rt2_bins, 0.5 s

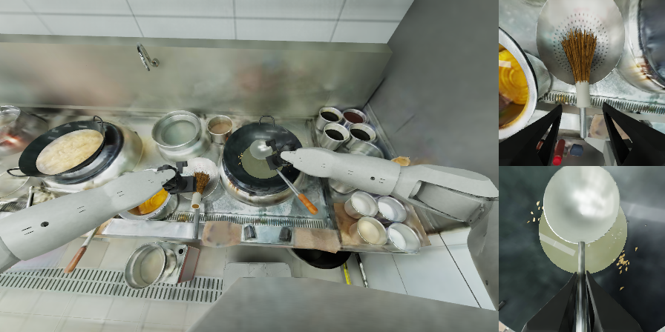R 612 -58 165, 40 17 -90, 40 -92 0, 14. L 472 348 165, 24 2 -97, 9 -100 1, 65. Base. Camera 160 61 846, 54 0 -84, 0 -100 0

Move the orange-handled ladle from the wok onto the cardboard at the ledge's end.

0 103 98 170 133 114 120 255 128 128 128 128 128 128 68 128 128 128
